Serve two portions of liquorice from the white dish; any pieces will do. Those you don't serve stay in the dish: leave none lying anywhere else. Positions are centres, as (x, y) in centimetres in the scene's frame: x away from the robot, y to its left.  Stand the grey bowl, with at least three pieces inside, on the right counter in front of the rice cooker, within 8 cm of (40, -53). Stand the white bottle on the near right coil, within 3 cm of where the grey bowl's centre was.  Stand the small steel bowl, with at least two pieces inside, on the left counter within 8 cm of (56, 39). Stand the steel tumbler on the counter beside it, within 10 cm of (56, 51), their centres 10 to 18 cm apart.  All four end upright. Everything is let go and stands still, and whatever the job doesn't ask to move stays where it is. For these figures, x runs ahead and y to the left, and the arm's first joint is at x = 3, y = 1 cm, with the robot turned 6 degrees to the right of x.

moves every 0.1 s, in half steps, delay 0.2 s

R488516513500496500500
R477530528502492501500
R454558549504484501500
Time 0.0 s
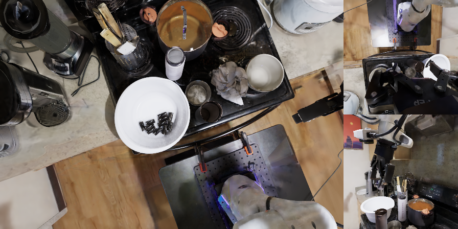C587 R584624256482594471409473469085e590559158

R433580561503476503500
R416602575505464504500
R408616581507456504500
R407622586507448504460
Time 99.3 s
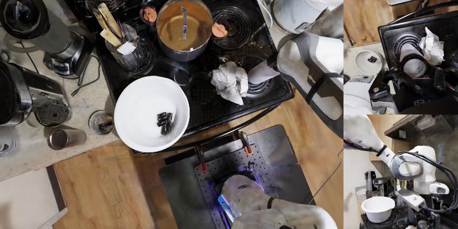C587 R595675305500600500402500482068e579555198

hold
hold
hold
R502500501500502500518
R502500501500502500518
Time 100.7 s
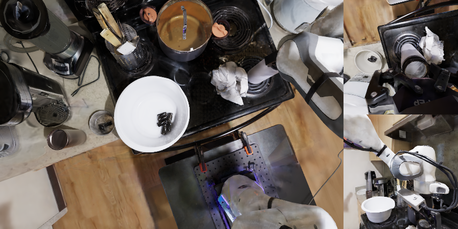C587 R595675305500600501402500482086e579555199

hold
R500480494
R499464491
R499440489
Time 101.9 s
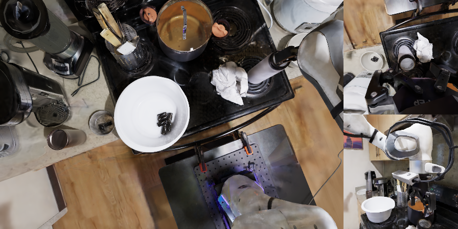C587 R593651297498600499401498483086e581554183

R506492475
R506504479
R508508481
R507506483
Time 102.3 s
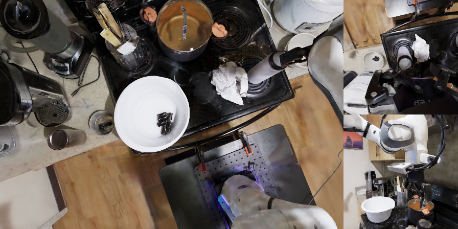C587 R592647296499600500401498483086e581554179

R507506483
R506504487
R503500490
R501498496
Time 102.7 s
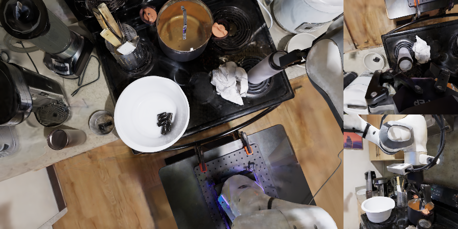C587 R593649294500600499402500483086e581554178

hold
hold
R500502506
R500504506
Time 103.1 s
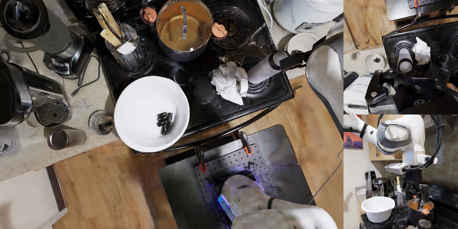C587 R593648293501600500402500482086e582554176

R501504504
R501502504
R501502504
hold
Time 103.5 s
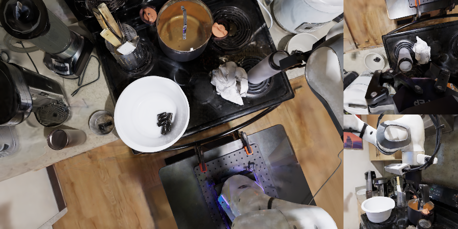C587 R593648293501600500402501482086e582554176

hold
hold
hold
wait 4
R501496502
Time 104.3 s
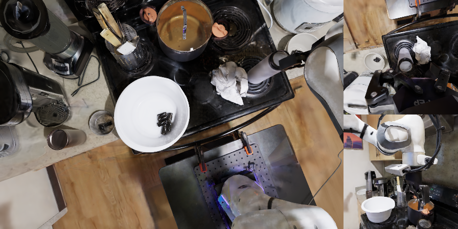C587 R593649293501600500402501482086e581554176

R501496502
hold
hold
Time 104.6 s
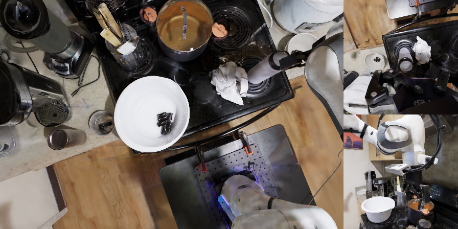C587 R593648294501600500402501482086e581554176

done
